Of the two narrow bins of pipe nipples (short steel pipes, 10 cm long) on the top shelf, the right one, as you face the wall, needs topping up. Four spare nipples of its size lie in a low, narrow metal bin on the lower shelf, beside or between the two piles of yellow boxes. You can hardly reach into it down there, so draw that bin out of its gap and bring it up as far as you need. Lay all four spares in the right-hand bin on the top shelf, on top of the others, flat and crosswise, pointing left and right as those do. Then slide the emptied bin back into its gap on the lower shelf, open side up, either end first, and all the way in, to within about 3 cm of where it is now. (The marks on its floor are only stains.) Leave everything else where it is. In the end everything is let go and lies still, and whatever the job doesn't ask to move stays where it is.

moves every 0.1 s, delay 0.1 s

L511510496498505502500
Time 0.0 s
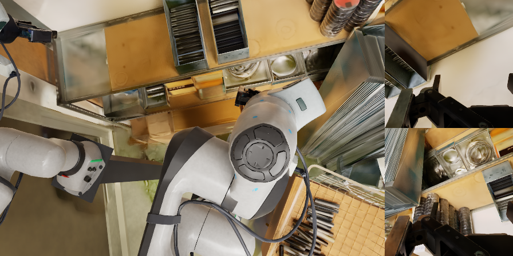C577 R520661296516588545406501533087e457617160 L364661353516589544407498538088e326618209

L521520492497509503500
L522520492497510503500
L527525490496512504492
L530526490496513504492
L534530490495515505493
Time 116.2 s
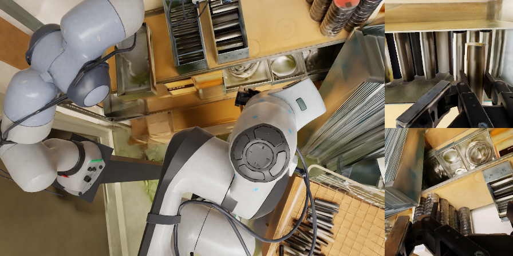C577 R520661296516588545406501533087e457617160 L490719408500598521485479597026e402638314

L492485509503498504490
L491485508503499504490
L493487507503499503490
L495491506
L496496503
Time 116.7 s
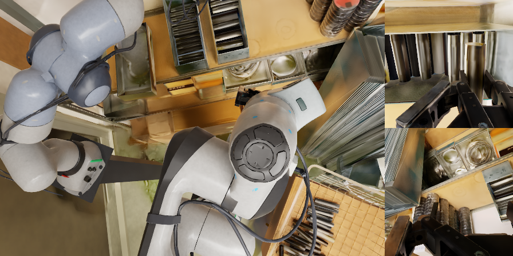C577 R520661296516588545406501533087e457617160 L489716409497597523485476596026e402639314

L497499501
L498501500
hold
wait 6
L498503500
L496504501
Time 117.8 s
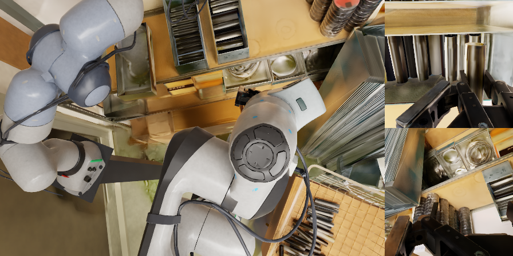C577 R520661296516588545406501533087e457617160 L488716410496597524485476596026e402639314

L497514503
L498524505500500500490
L500532506
L501538508
L502538509
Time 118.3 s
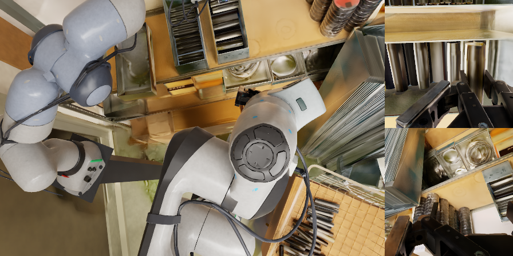C577 R520661296516588545406501533087e457617160 L486722410494597523485477596026e402640315

L503535509
L502529508
L501526507
L501522506
L501517506
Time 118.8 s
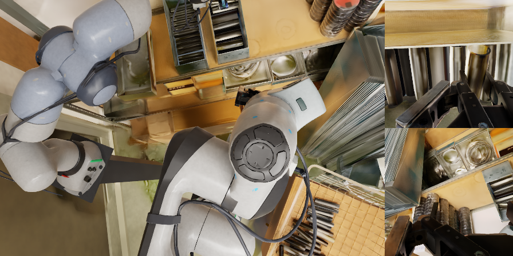C577 R520661296516588545406501533087e457617160 L486732411494597523485476596026e403644316

L501514506
L502513506
L502511506
L502510506
L502509505501500498514
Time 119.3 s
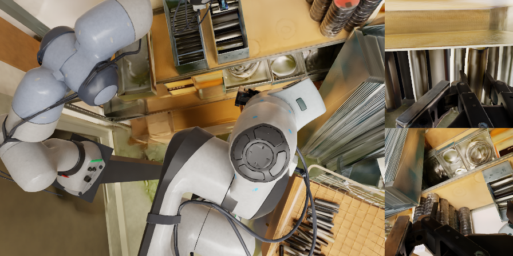C577 R520661296516588545406501533087e457617160 L486733411494597523485476596026e403645316

L502509505501500498510
L502509505501500498510
L501506504
L500500500
hold
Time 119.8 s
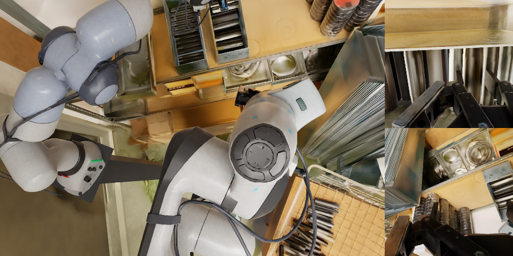C577 R520661296516588545406501533087e457617160 L486735413495597524485476596036e403646317

hold
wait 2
L501484495
L501468491
L501445487500500501500
L500424482
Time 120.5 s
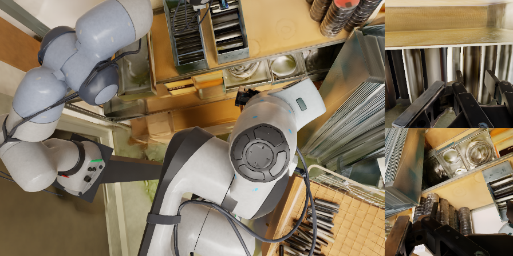C577 R520661296516588545406501533087e457617160 L487733413496597525485475596036e403645316

L486425472500507506500
L473435465502514511500
L460459461502520515500
L451478457502523517500
L447489457503524517500
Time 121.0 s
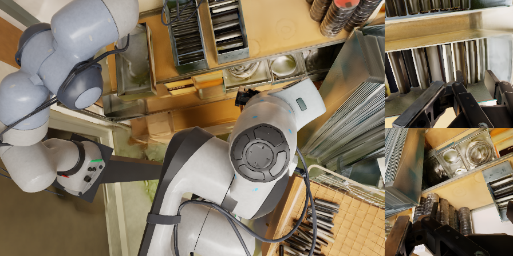C577 R520661296516588545406501533087e457617160 L484713408492595529498470595036e399631310

L446492458503525516500
L446492458504525516500
L446490458504525515500
L447488459504525515500
L447488459503526515500
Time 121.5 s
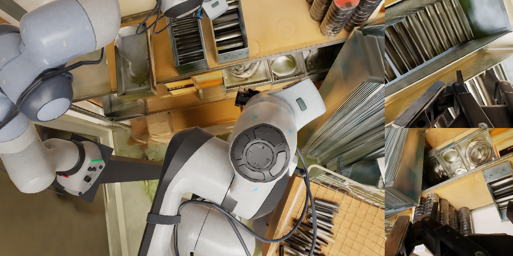C577 R520661296516588545406501533087e457617160 L469714397484591539531467589036e392615300

L447488460503526515500
L448488461504525515500
L448488461504525514500
L449488461504525514500
L450491462504525514500
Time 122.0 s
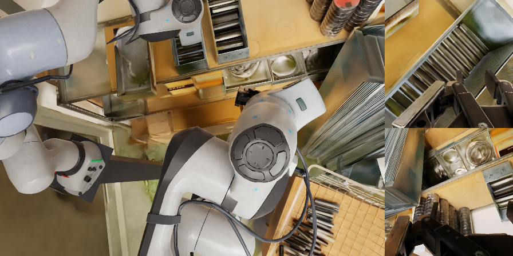C577 R520661296516588545406501533087e457617160 L453714386481585550562471573036e381604291

L450493463504525514500
L462492471502518510500
L462496472502517510500
L462498474503518511500
L467498479503516509500
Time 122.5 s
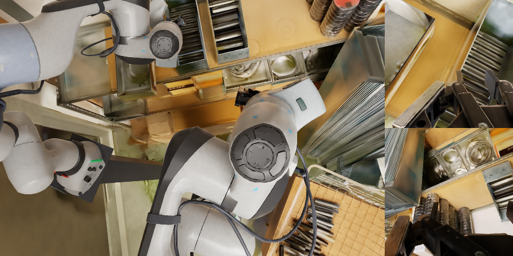C577 R520661296516588545406501533087e457617160 L440716376482579558582480554036e371597285

L466502476503516509500
L464504475504517509500
L467503478504515508500
L465507476504514508495
L468507478504513507495
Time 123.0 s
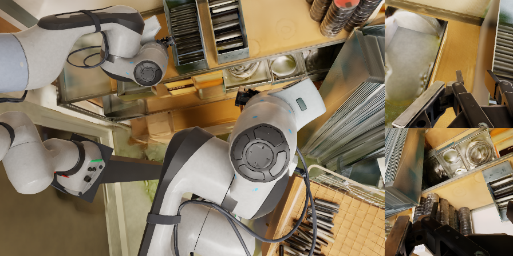C577 R520661296516588545406501533087e457617160 L429722368485575564593490534036e365595282

L470506480504512506500
L474504484503510505500
L478500488503509503500
L482497492503507502500
L485495494503506501500
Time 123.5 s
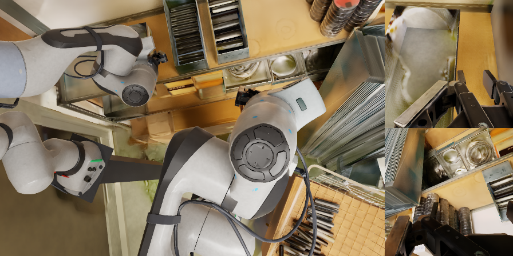C577 R520661296516588545406501533087e457617160 L420729361488572568598498520031e363594280

L487493495503504501500
L489492497503504501500
L489491498503503501500
L490491498503503500500
L490491498503503500500
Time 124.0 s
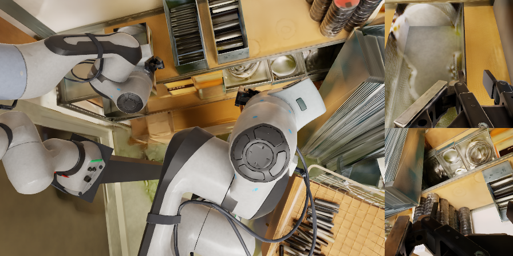C577 R520661296516588545406501533087e457617160 L417732358489572569599501514031e362594280

L491489500503502500500
L493487501503501499500
L495486503503501499500
L496485504503500498500
L496485504503500498500
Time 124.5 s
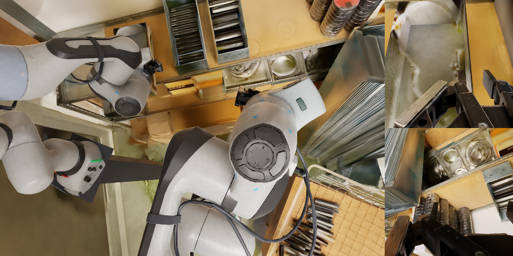C577 R520661296516588545406501533087e457617160 L416734357490571570599502512031e362594280

L496485504502500498500
L496486503
L496489502
L496493501
L497497501
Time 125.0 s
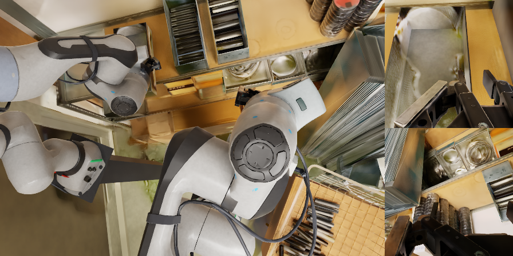C577 R520661296516588545406501533087e457617160 L415730358492570571599499512031e359593279

L498501501
L500502502
L501502502
L501502502
L501502502
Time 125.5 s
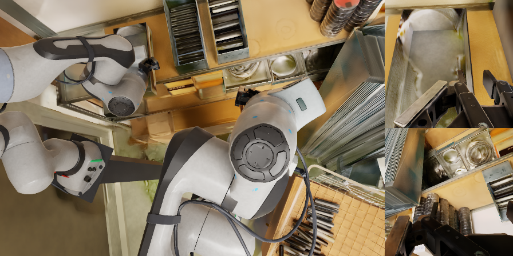C577 R520661296516588545406501533087e457617160 L414729358492570571599500512031e357593278

L501502501
L502503501
L502503501
L502503501
L502511507
L503519512
L503527517
L504533519500500500500
L505536517
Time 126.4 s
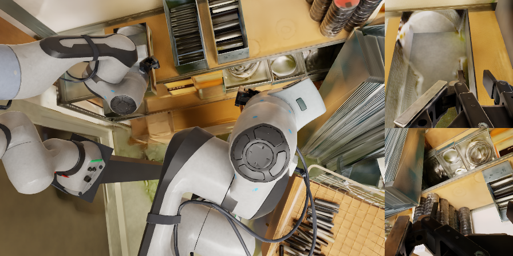C577 R520661296516588545406501533087e457617160 L413732361491569572599502511031e361594280

L506537515
L506531512
L506524509499500497500
L505515506499500497500
L505509503499500497500
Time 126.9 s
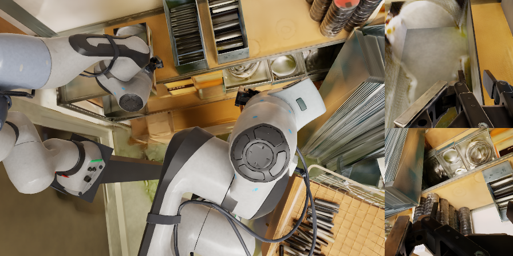C577 R520661296516588545406501533087e457617160 L413742365490568572599503511031e371598287

L504505501499499497500
L504503501499500497500
L504502500499500497500
L504503500499500497500
L503503500499499497500
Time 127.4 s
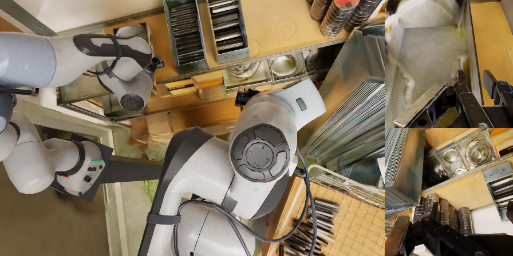C577 R520661296516588545406501533087e457617160 L414743366490569572599503511031e373599288

L502502500
L501502500499500499469
L501501500499500500469
L500501500500500500471
L500500500500500500486
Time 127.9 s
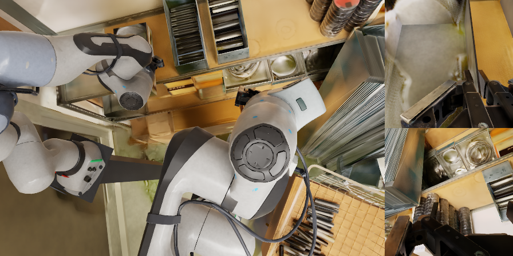C577 R520661296516588545406501533087e457617160 L414744366491570571599500512009e373599288

hold
hold
L500500500500500500495
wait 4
L500489498500500501495
L500478496500500502496
L502465484500501503495
L503453472500501504495
L504452458501502503495
L502455449502503503495
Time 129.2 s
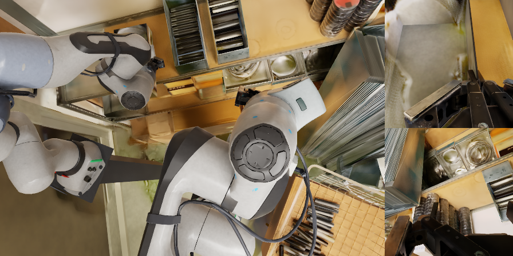C577 R520661296516588545406501533087e457617160 L416742363490571569599502512004e371598286

L496460445504503503495
L492467457504502503495
L490471458504501503495
L491473459504500503495
L493473456504500503495
